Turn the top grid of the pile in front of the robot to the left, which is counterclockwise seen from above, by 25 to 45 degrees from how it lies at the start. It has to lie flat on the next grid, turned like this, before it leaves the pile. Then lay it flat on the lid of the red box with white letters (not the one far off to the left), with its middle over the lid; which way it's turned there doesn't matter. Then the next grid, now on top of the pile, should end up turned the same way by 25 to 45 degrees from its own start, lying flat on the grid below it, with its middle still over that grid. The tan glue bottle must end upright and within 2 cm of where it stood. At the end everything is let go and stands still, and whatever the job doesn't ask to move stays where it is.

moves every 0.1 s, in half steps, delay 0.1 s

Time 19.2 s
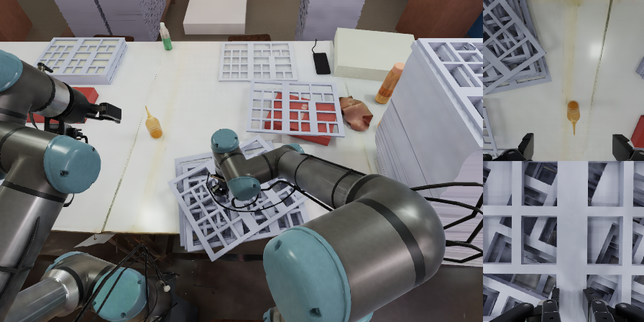C556 R485717357500600500417500445031 L405625366500587550400500500087

R502500500500500500514
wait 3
R500494500
R500490500
R500464500
R498438502
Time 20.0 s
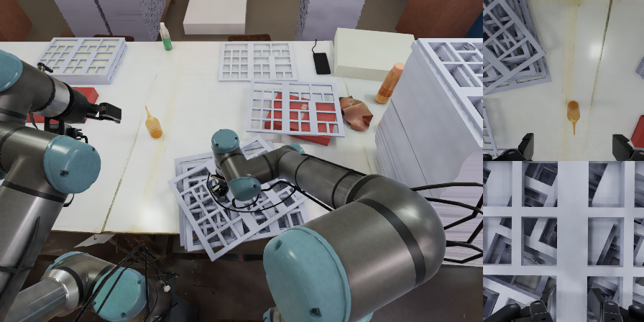C556 R485717357500600499417500445048 L405625366500587550400500500087

R498404502
R498378502
R498372502
R500372500
R500400500
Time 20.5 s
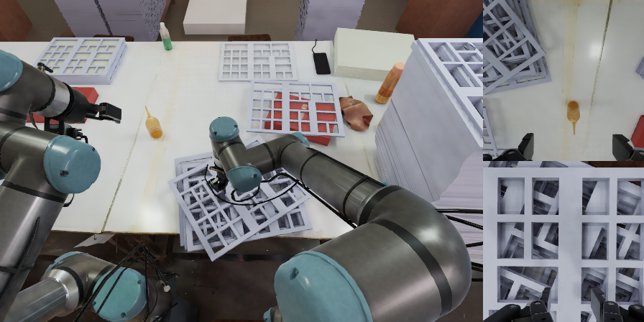C556 R485704357500600499417500445048 L405625366500587550400500500087

R500426500
R500452500
R500472500
R498484500
R498492500
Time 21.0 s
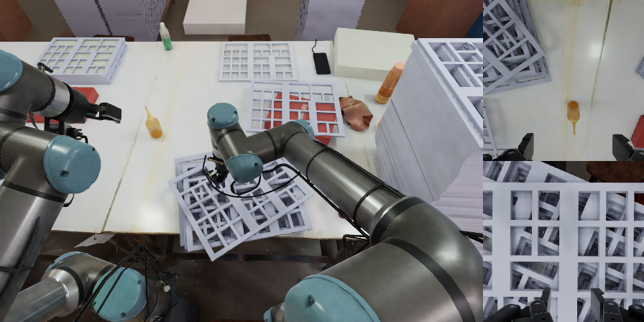C556 R485694357500600499417500445048 L405625366500587550400500500087

R498494502
R498496502
hold
hold
hold
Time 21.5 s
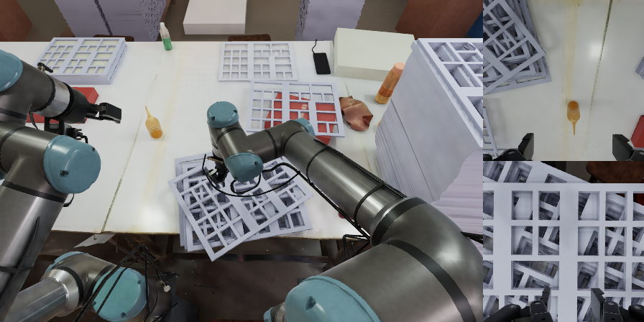C556 R485693357500600500417500445048 L405625366500587550400500500087

hold
hold
hold
hold
hold
